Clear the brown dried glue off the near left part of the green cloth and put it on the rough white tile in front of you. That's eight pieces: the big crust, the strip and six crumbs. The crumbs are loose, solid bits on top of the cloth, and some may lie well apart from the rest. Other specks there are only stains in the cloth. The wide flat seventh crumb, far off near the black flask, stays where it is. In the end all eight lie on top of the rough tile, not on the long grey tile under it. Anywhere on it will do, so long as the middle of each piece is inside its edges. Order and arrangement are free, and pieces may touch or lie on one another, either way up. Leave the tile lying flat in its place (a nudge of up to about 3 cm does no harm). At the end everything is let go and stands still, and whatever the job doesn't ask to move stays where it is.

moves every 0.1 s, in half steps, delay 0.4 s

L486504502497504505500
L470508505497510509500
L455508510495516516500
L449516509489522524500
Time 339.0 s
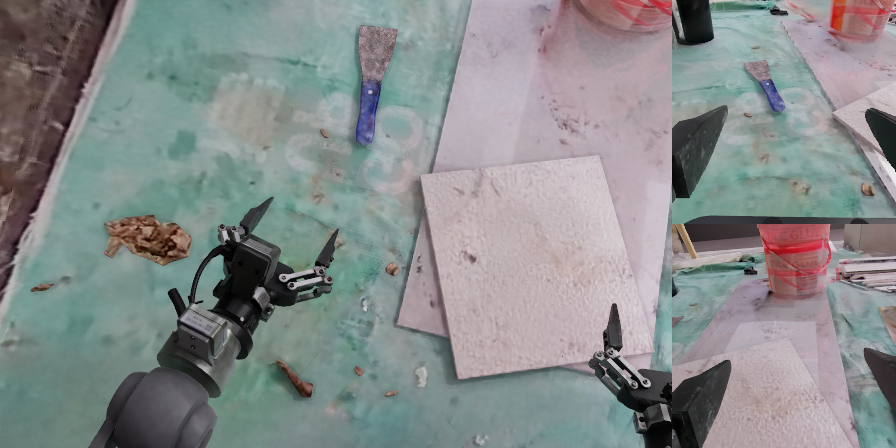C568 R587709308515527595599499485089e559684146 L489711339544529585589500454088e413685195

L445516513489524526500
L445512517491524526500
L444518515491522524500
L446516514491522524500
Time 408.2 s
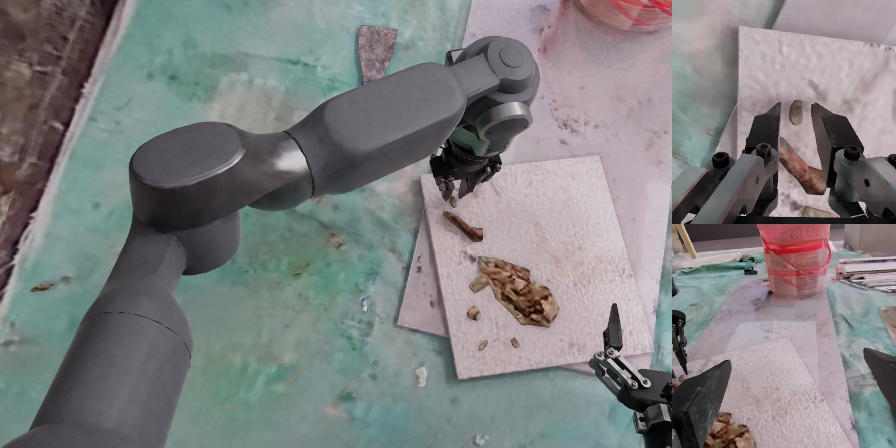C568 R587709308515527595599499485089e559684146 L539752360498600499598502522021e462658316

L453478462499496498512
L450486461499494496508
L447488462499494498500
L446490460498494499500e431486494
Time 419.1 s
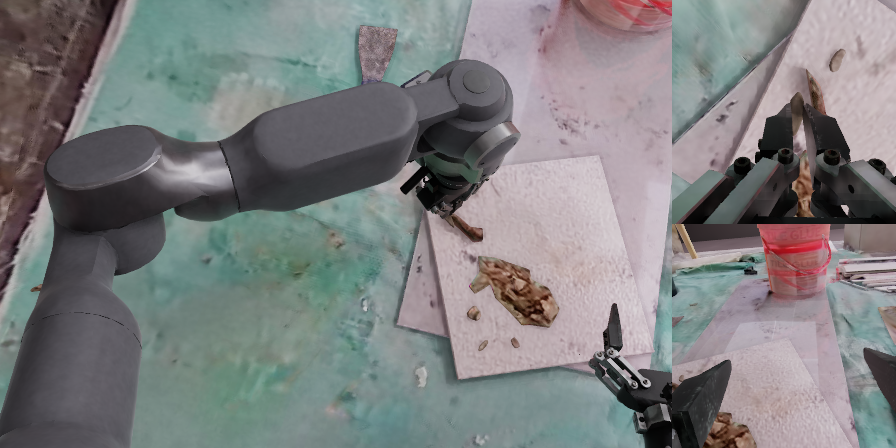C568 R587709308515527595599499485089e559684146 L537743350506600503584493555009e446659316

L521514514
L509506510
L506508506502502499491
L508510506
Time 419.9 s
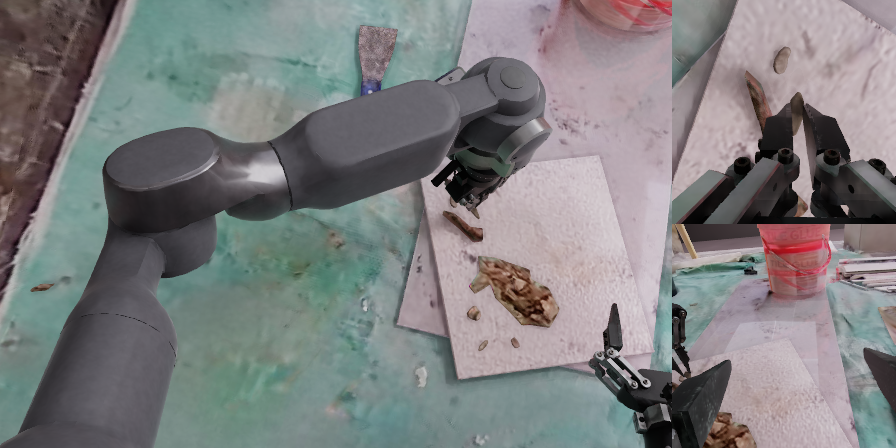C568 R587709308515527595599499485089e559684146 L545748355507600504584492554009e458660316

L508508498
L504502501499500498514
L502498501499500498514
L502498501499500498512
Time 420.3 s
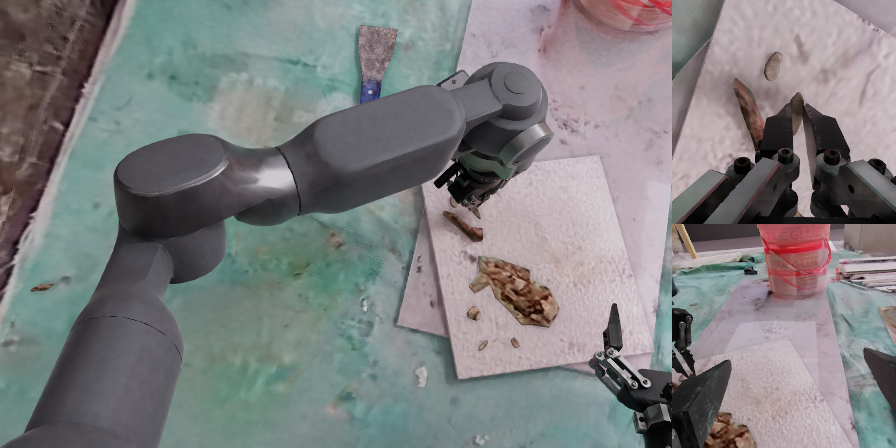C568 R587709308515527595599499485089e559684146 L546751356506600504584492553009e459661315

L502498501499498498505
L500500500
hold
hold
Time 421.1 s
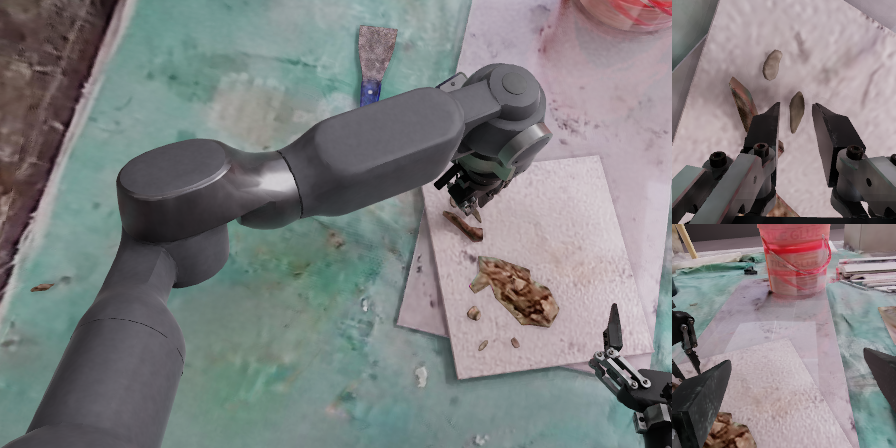C568 R587709308515527595599499485089e559684146 L547752356507600504584492554022e460662315

hold
L493482498500498500500
L484464496500496500500
L464458498501492502500
L449458497501488502500
L439468492500486500510
L438474490500488500510
L437482484498488501507
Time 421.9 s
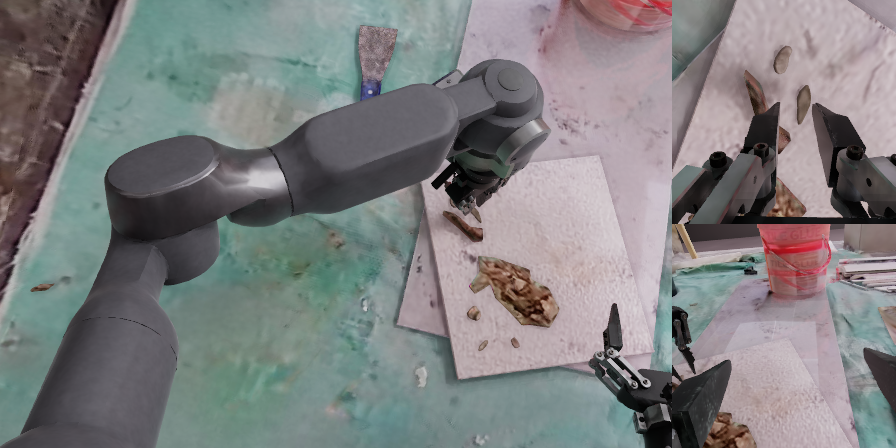C568 R587709308515527595599499485089e559684146 L544748355507600504582492556022e456661315

L436486482498488501500
L433490485498488501500
L433492485498488501500
L433494485498486501500
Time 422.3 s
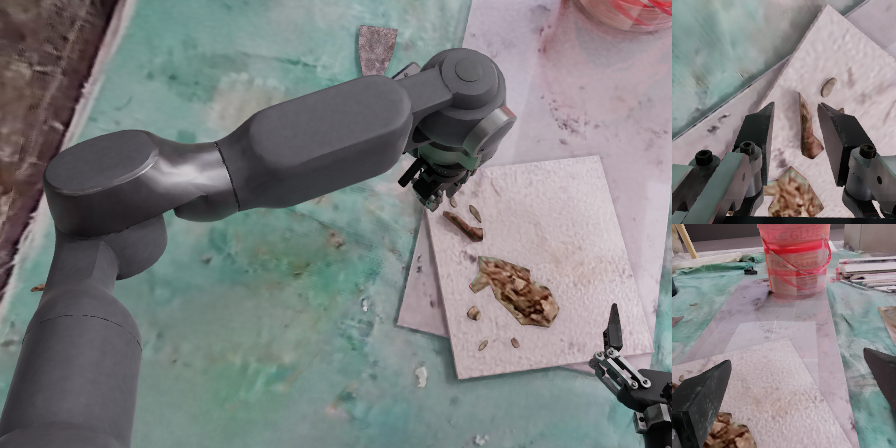C568 R587709308515527595599499485089e559684146 L532742354506600504576493565031e443660315

L433494485498486501500
L432494483498488501500
L432496483498488501500
L431498486498488501500
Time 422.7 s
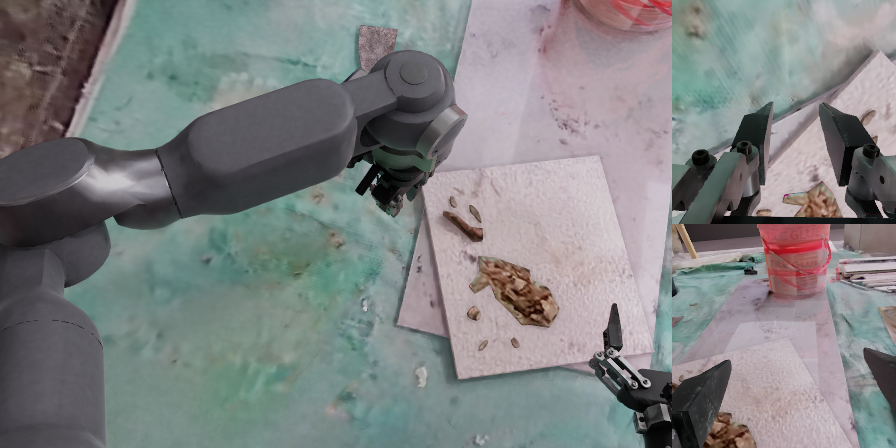C568 R587709308515527595599499485089e559684146 L518740351505600504569494572031e430659313

L431498486500486500500
L431498488500486500500
L433500485498488501500
L433502487499486502500
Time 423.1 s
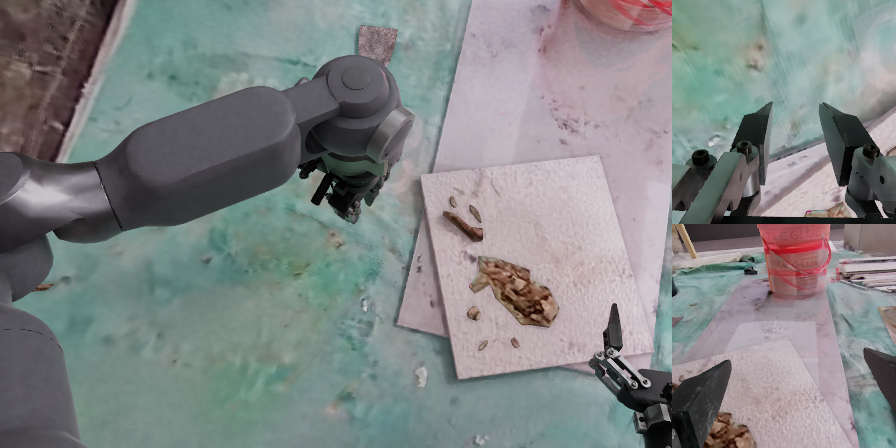C568 R587709308515527595599499485089e559684146 L504739348505600503562495579031e418658308

L433502485499486502500
L433502485500488500500
L431502488500486500500
L431502486498486501500
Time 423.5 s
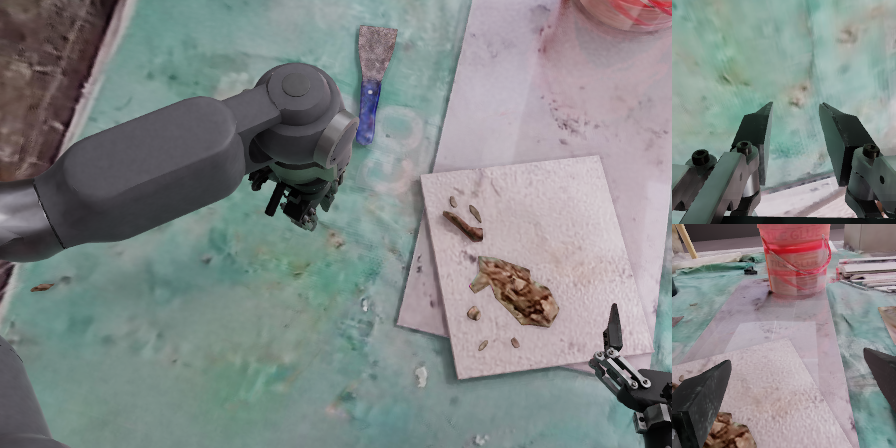C568 R587709308515527595599499485089e559684146 L489738346504600503553495585031e406656302

L431502488498486501500e457498455
L429504488498486501500e458498452
L431506486498486501500
L431504488501486502500
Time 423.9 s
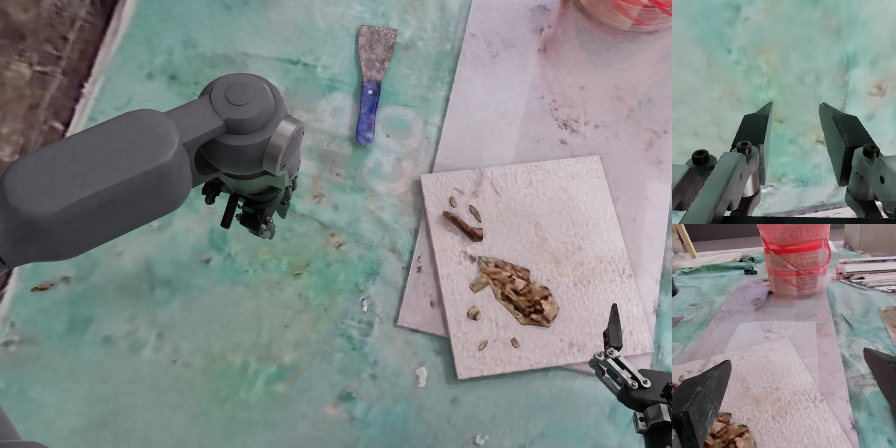C568 R587709308515527595599499485089e559684146 L475739343503600503544496590031e395653295

L431504486499486502500
L431506486498488501500e467490454
L429506488498486501500e468492451
L429508486498486501500
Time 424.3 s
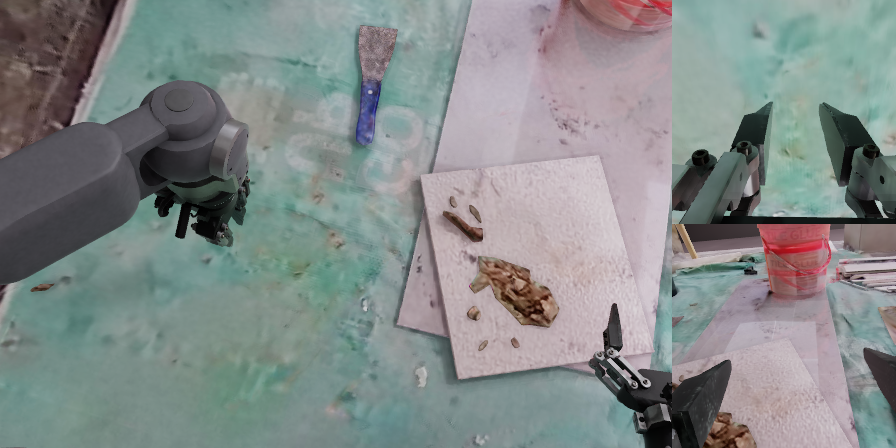C568 R587709308515527595599499485089e559684146 L461739341503600502535497594031e387651286

L429506488501486502500
L429508486499486502500
L431508486498486501500e479500452
L427510487498486501500
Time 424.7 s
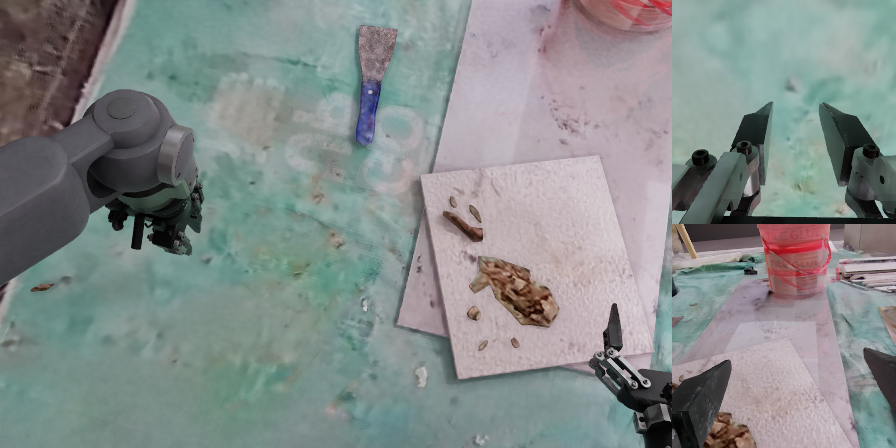C568 R587709308515527595599499485089e559684146 L447740339502600502525498597031e380647277

L423510486499486502500
L427510487499484502500
L427510487498484501500
L425512487498486501500
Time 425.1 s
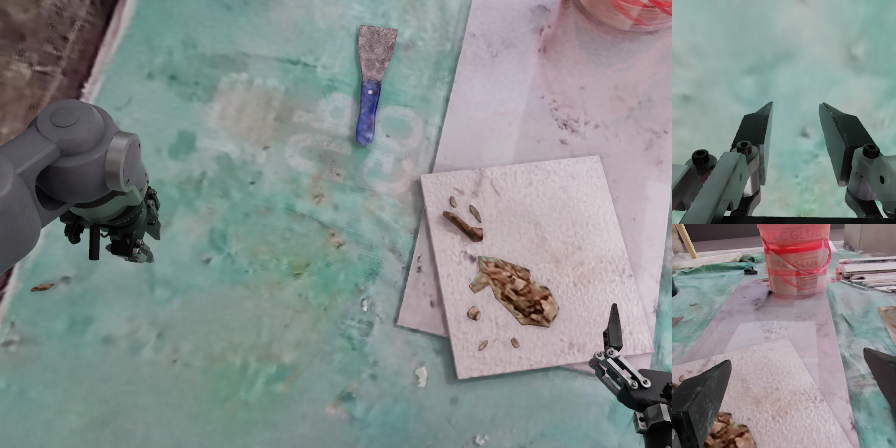C568 R587709308515527595599499485089e559684146 L434741336502600502516498599031e375644268

L427512487499486502500
L429514486499484502500
L433514487498486501500e500524458
L455510491498490501500e507536467
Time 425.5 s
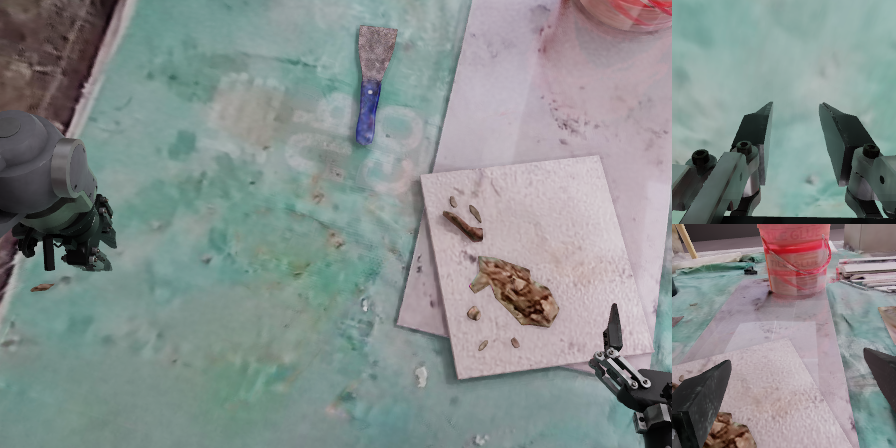C568 R587709308515527595599499485089e559684146 L419743334501600501505499600032e372644259

L464510492498490501500
L465508494500492500500
L462510493498492501500e510536472
L469510493498494501500e513544475
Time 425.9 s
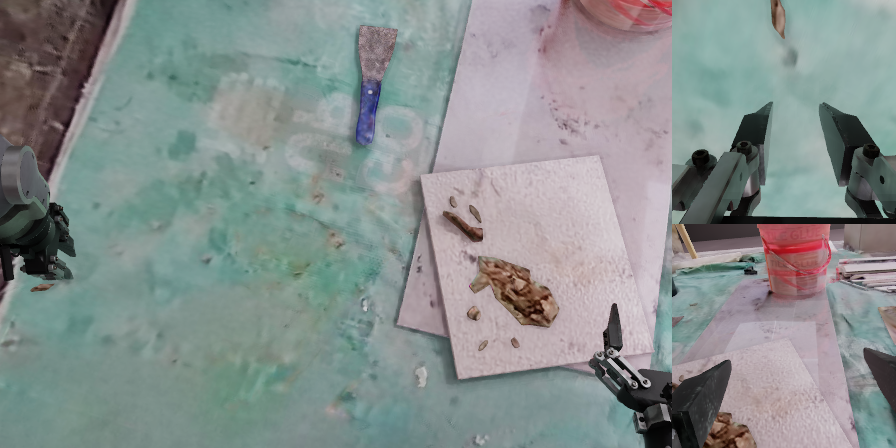C568 R587709308515527595599499485089e559684146 L406745332500600500496500600032e371646251

L485504500
L485502500
L486508496500498500500
L484512495e507518489
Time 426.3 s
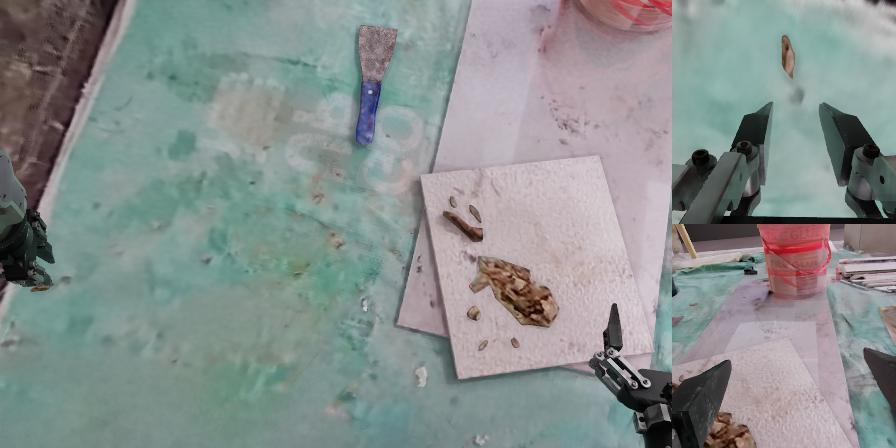C568 R587709308515527595599499485089e559684146 L400747330500600499491501600032e372651246

L484510496498496501500e508520491
L486508496
L485506500
L489506497
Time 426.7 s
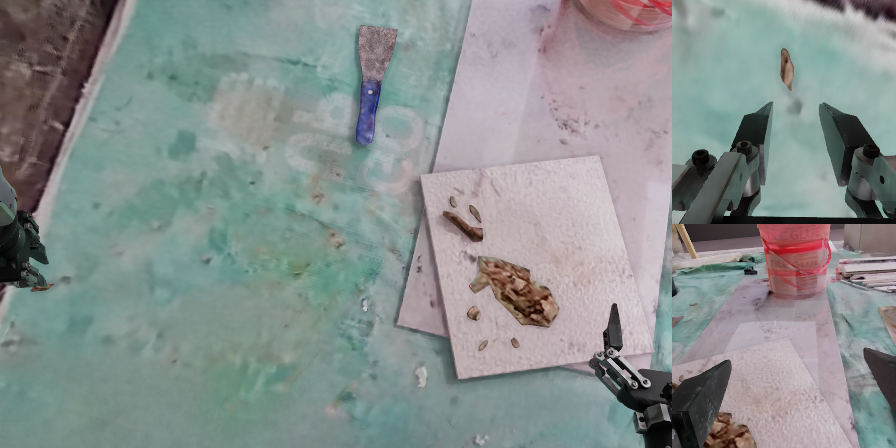C568 R587709308515527595599499485089e559684146 L397748330500600500490500599032e373654244

L493504498
L496502499
L496502499
hold
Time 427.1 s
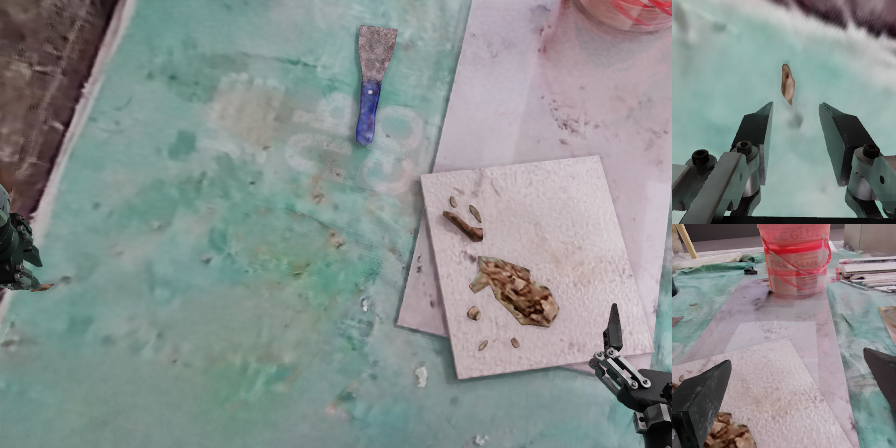C568 R587709308515527595599499485089e559684146 L395749330500600499488501599032e373656243

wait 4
L499506498500498500493
L497512497500498500493
L496514495500498500494
L498516494
L498516492
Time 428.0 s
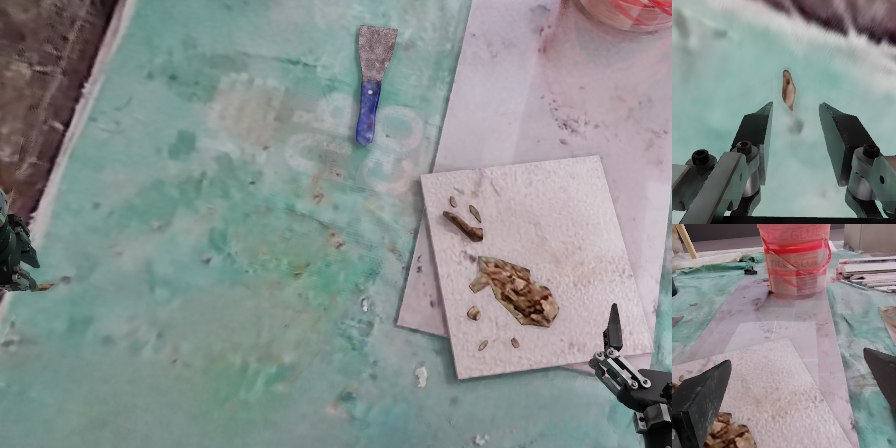C568 R587709308515527595599499485089e559684146 L394750329500600499488501599031e374656243

L498516492
L499514496e508516493
L501514496e509518495
L504508499
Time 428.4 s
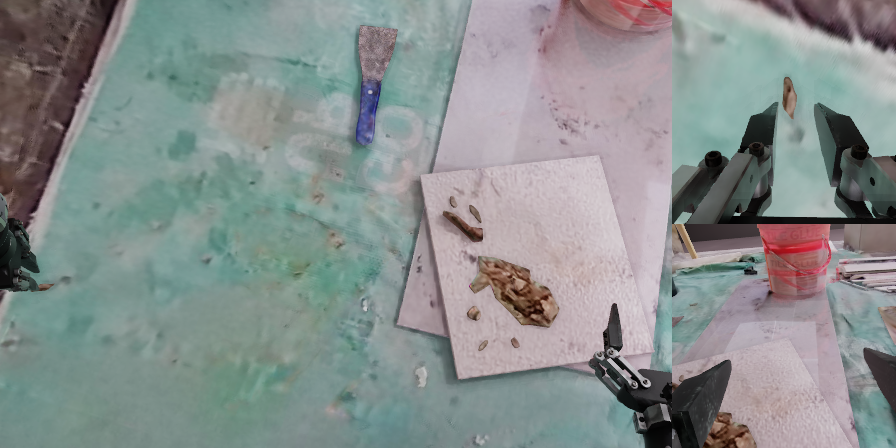C568 R587709308515527595599499485089e559684146 L393752329500600500486500599025e374657242

L502506499
L502506499
L502506501
L501504502
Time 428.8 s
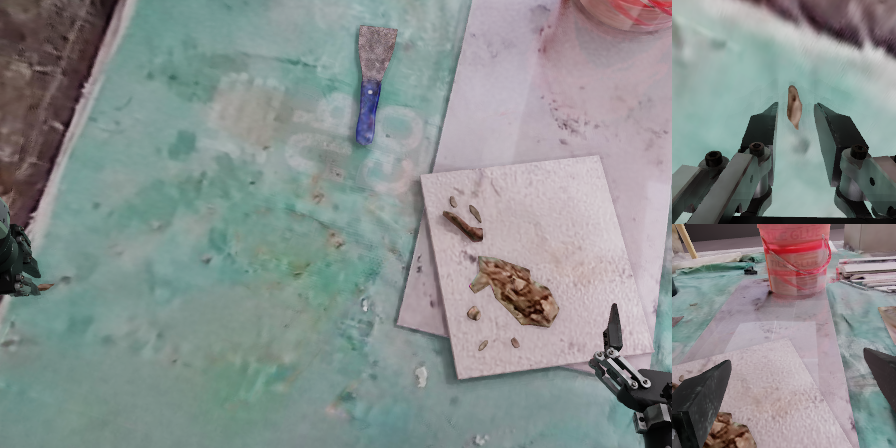C568 R587709308515527595599499485089e559684146 L393755328500600500486500599025e375660242

L501504502
L502504499
L502504499
L502504499
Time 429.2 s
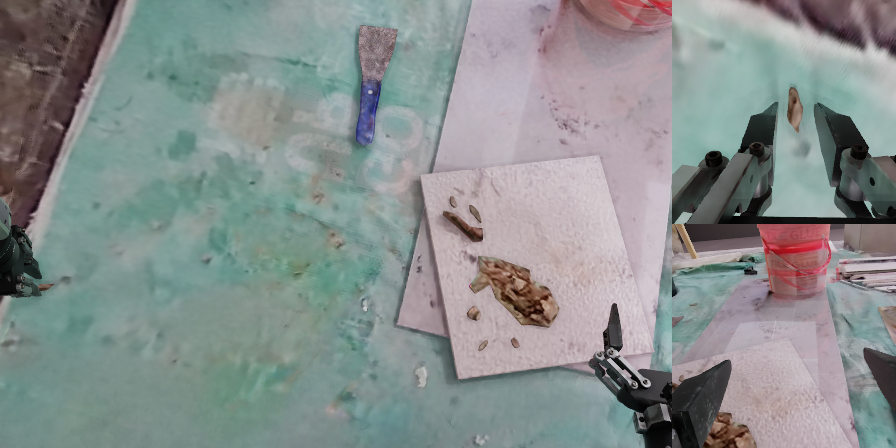C568 R587709308515527595599499485089e559684146 L393756328500600499486501599025e375660242

L502506499
L500500500
L500500500
hold
hold
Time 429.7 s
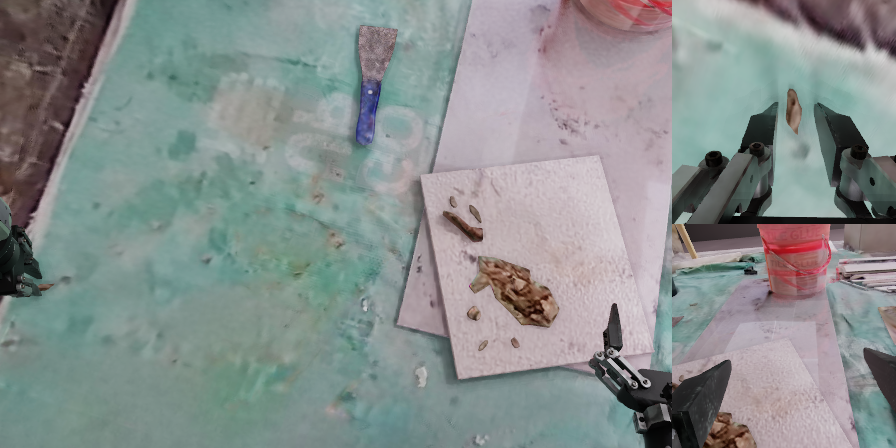C568 R587709308515527595599499485089e559684146 L393756329500600500486500599025e376660242

L500502500
L500504500
L501504498500500500491
L501506498500500500491
L501506498500500500477
L501506498500500500482
L501504498500500500490
L501502498500500500491
